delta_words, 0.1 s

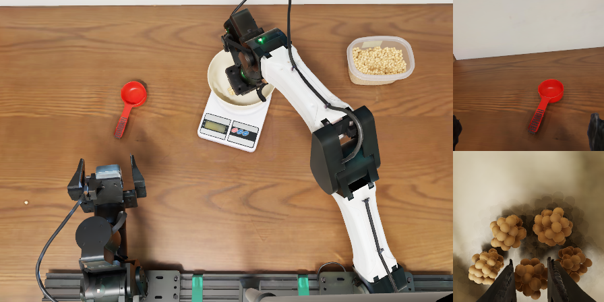R 38 834 456, -11 96 24, 90 0 43, 20. L -245 727 217, -17 13 98, 97 17 15, 90. Camera 905, -1 95 32, 100 1 0

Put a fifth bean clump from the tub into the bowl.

R right 0 tipaway 0 open 1 L right 0 tipaway 0
